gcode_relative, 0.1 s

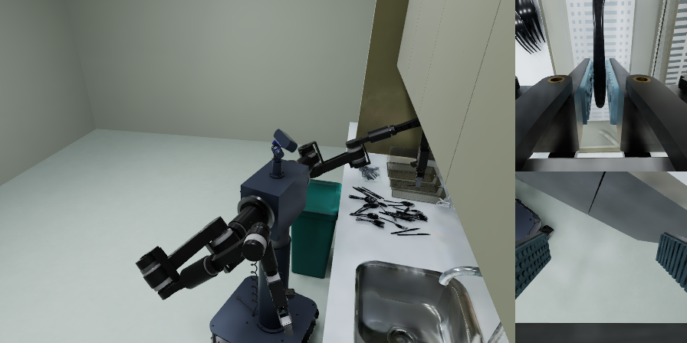R 344 -493 63, 27 2 -96, 63 -76 16, 84. L 581 622 88, 6 1 -100, -18 98 0, 11. Base. Head 47 35. Camera 630 -1168 1005, -44 76 -47, 87 50 0

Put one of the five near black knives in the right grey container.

T2 G91 G1 X-1.4 Y0.2 Z-17.9 A-0.5 B1.6 C0.3 S8.6
M100 (base) 0.0 0.0 -0.1
